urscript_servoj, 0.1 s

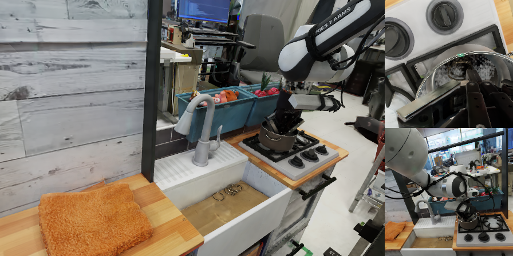R joints -24 78 3 -56 -5 134 1, 688 -279 166, -1 1 -100, 35 94 0, 2. Camera 314 394 519, 69 -57 -44, -58 -80 13
servoj([-0.4275, 1.3595, 0.0609, -0.9829, -0.0913, 2.3475, 0.0099])
rq_move(249)

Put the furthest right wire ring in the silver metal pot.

servoj([-0.4281, 1.3610, 0.0614, -0.9809, -0.0913, 2.3475, 0.0097])
rq_move(250)
